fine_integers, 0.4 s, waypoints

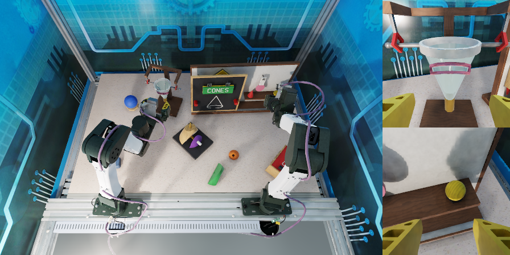R 470 -404 129, 83 -16 -54, -21 -98 -3, 49. L 438 151 158, 95 -30 3, -30 -95 -1, 72. Camera -158 -4 961, 50 0 -87, -1 -100 -1
47022,-40370,12892,26750,-2970,14681,4892,43768,15058,15819,20228,-3161,20918,7183

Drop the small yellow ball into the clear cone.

47766,-40950,13749,26271,-2947,14961,4960,43622,15155,15585,20625,-3001,20823,7172
